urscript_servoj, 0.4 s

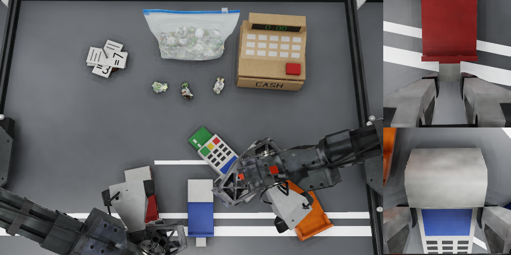R joints 7 16 33 -14 37 -115, -23 -107 16, 13 15 -98, -70 72 2, 55. L joints -25 28 5 11 66 -134, -145 79 40, 22 7 -97, 22 -98 -2, 20. Camera -158 -16 826, 28 1 -96, 0 -100 -1
servoj([0.1212, 0.2772, 0.5717, -0.2379, 0.6390, -2.0125]) # right
rq_move(39) # right
servoj([-0.4449, 0.4897, 0.0855, 0.1876, 1.1560, -2.3320]) # left
rq_move(176) # left

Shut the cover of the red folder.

servoj([0.1232, 0.2349, 0.5518, -0.2268, 0.6882, -2.0252]) # right
rq_move(199) # right
servoj([-0.4910, 0.6018, -0.0048, 0.2935, 1.2306, -2.4112]) # left
rq_move(255) # left
